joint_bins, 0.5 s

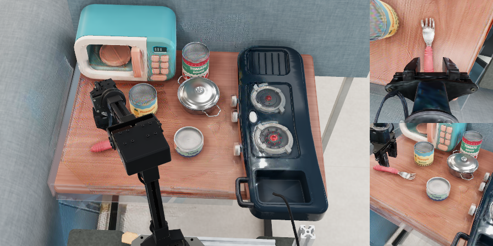R joints 28 10 22 -2 56 -78, 275 142 62, 1 -2 -100, -96 -29 -1, 40. Camera -374 -77 1102, 55 6 -83, 11 -99 0

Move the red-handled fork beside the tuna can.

131 136 128 129 122 128 198
